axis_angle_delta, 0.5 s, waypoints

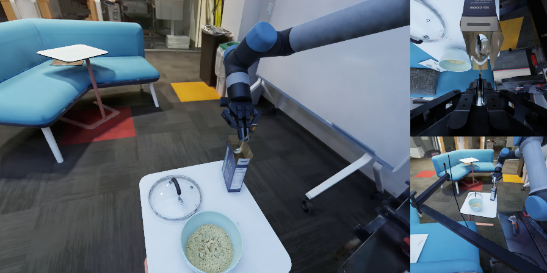R 554 252 214, -75 33 -57, -40 -92 0, 7. Camera 228 639 543, 65 -49 -59, -53 -84 11

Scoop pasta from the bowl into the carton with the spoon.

position: -2.1 1.4 3.8; rotation: -0.28 -0.96 -0.05 15.2; gripper: 0.0
